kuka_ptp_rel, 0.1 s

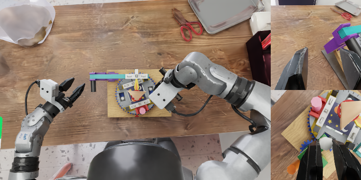R joints -78 -66 67 -16 19 5 69, 238 -69 161, -11 38 -92, 71 67 19, 16. L joints 8 55 12 -16 -57 24 -27, 290 192 136, 77 -57 -30, -51 -82 25, 43. Camera 106 9 737, 24 -1 -97, -5 -100 0

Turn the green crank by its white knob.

R: PTP_REL {A1 0.36, A2 -0.66, A3 0.05, A4 -0.93, A5 -0.03, A6 0.14, A7 -0.45}
R: GRIP(0.0)
L: GRIP(44.0)
